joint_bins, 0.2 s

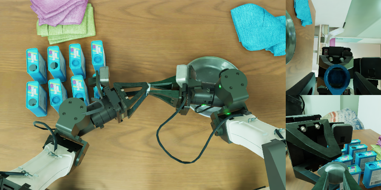R joints 17 94 32 62 -68 0, 285 -3 222, 10 99 -1, 99 -10 -1, 16. L joints -24 78 18 59 37 -91, 282 21 219, 50 -87 -2, 3 0 100, 43. Camera 28 38 915, 33 -2 -94, 0 -100 2

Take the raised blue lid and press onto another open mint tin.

128 128 128 128 128 128 23 128 128 128 128 127 127 122
